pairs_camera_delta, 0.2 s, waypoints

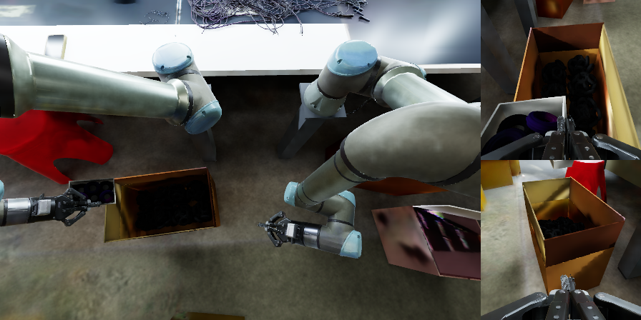R 87 251 757, -79 2 61, 20 -93 30, 0. L -536 166 724, 58 9 81, 14 97 -21, 4. Camera 1296, 3 -30 -95

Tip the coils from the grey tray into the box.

R: position x=+0 y=+0 z=+0 rotation rx=+0.0 ry=+0.0 rz=+0.1 | L: position x=+26 y=+59 z=+29 rotation rx=-1.8 ry=-10.1 rz=+3.2 grip=-4
